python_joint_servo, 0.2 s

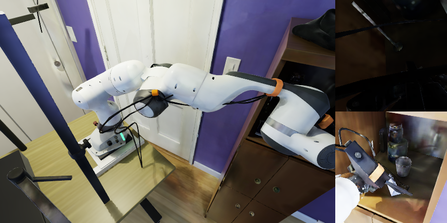R joints -77 58 12 -48 51 89 114, 621 462 313, -46 76 -46, 81 14 -57, 1. Camera 661 -224 811, -53 52 -67, 70 71 0
arm.servo_j([-1.338, 1.006, 0.210, -0.831, 0.886, 1.560, 1.985])
arm.gripper.move(0.001)

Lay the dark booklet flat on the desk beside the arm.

arm.servo_j([-1.322, 1.016, 0.203, -0.841, 0.866, 1.581, 1.969])
arm.gripper.move(0.000)
